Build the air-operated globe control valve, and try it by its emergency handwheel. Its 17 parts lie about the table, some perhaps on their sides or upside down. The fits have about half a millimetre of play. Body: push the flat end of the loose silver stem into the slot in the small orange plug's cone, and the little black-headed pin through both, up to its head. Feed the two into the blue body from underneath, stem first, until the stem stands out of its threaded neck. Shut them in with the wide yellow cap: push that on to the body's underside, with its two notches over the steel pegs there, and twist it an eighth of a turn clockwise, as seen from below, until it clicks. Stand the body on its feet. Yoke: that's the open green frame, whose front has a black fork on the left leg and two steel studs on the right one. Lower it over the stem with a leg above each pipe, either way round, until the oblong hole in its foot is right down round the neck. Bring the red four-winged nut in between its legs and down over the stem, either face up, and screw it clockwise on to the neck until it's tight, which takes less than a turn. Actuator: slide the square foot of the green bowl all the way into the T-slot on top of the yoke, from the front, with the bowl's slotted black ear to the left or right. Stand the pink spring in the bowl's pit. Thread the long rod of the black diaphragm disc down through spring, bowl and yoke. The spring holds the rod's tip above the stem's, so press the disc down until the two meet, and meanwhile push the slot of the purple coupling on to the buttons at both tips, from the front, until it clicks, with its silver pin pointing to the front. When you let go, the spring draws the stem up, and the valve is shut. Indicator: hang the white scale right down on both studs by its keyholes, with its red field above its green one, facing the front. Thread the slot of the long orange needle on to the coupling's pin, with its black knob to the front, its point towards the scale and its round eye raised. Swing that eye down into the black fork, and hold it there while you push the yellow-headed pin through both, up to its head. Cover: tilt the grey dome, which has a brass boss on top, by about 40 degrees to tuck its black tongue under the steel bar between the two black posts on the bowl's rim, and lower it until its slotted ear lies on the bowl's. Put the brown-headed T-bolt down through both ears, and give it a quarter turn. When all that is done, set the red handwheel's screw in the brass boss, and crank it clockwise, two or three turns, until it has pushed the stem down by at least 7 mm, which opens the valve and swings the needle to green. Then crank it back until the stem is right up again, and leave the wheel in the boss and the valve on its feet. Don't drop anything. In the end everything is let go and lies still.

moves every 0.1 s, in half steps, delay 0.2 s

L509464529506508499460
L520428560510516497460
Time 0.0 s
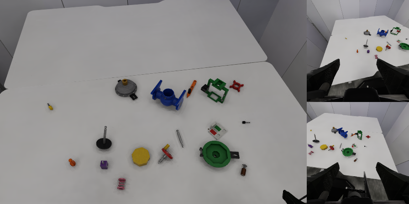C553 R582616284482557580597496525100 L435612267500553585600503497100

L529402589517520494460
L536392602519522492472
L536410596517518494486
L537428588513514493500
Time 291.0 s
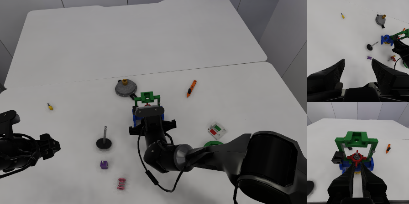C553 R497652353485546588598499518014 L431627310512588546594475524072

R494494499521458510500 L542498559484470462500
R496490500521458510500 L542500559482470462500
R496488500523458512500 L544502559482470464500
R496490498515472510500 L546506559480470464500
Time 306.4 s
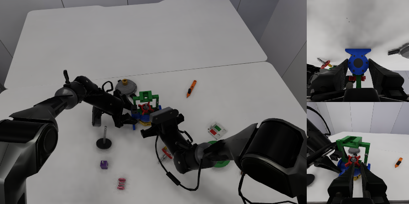C553 R499650357460525588591501541014 L483661358564576510485500599052

R500500500500500500500 L510502497
R500500500500500500500 L513502495
R498500496 L513502495
R497500494 L513500495
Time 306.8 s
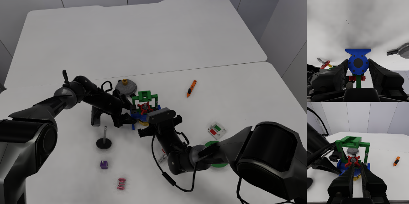C553 R499650357463525590593501538014 L483661358564576510485499599052

R497500494 L513500495
R501500488 L513502495
R508498483 L513502495
R495502473500494498500 L513500495
R485504466498490498500 L511502495
R479504468498490498500 L508502497494496499490
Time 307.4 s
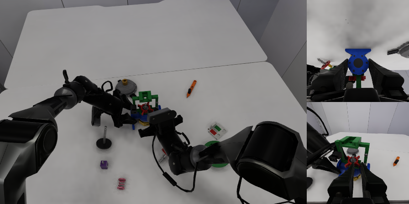C553 R499650356463525590593501538014 L483661358564576510487498599052

R475506467498488496500 L508502497494496497490
R471508467498486496500 L508502497494496497490
R469508467498486496500 L508502497494496499490
R468510464498484496500 L508502497494496499490
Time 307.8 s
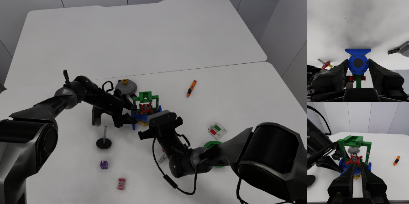C553 R498650354462525589592501539014 L483661358564576510487498599052

R471510467498486496500 L508502497
R480510476498490496500 L508502497
R495510487498496496500 L502502500496496498490
R504510496 L487502507496492500490
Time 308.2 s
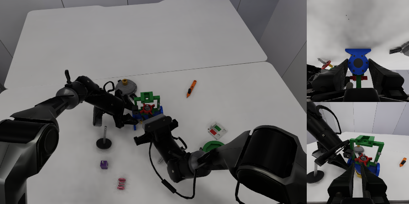C553 R493650350455525586589500546014 L486661356564576508489499599052

R506508497 L481500512498490500490
R504508502 L483500510498492500490
R501508508 L485500508500494500490
R501506508 L489500509
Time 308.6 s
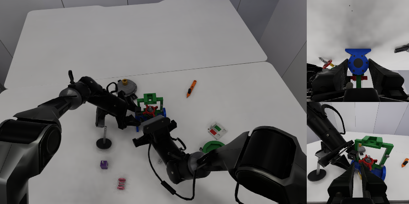C553 R493650350455525586588499547014 L487661356565576507489500599052

R504506504 L489500507
R506506503 L489500507
R508506503 L491500507
R508504503 L493500505
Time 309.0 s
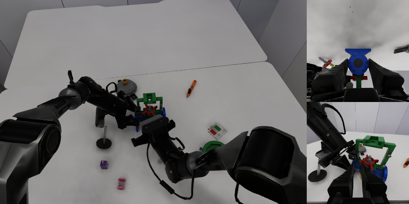C553 R492651350455525585588500547014 L486661356565576507488500599052

R508504503 L498500504
R508504503
R508502503
R506502501
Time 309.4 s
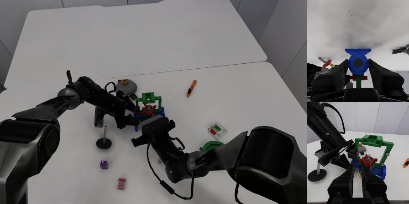C553 R492651350455526585588499547014 L486661356565576508488500599052

R504502500
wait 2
R505500472498494496500
R506496446499488492500
R501494452501488494500
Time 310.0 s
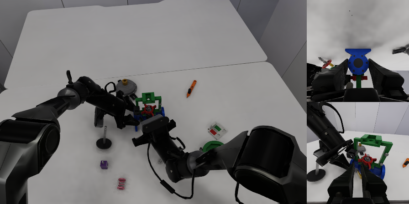C553 R493651350455526585588499547014 L486661356565576508488500599052

R502490466501486494500
R512488481499484492500
R518486498498488496500
R523488514496496502500
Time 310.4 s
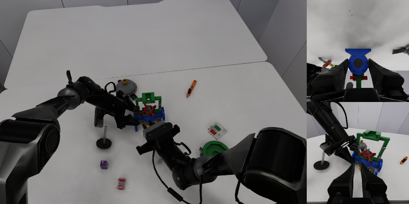C553 R495652343451531582585494553014 L486661356565576508488500599052

R520488520497502506500
R516488518497502508500
R512490515497502508500
R511490513497502506500
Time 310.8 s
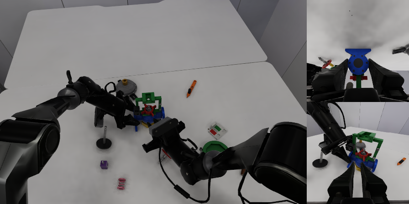C553 R499651346451532581584495554014 L486661356565576508488500599052

R509490511497502506500
R509490511497500506500
R509490511497500506500
R505492509
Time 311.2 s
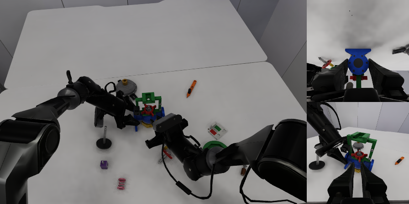C553 R502650349451533581585498552014 L486661356565576508488500599052

R502492504
R498492500
R496492498
R496494500
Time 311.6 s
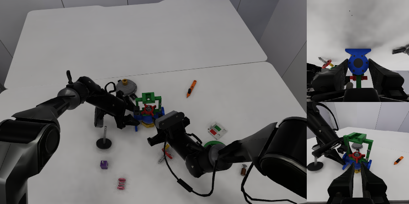C553 R503650350451533581585499552014 L486661356565576508488500599052

R496494500
R498494498
R498496500
hold
hold
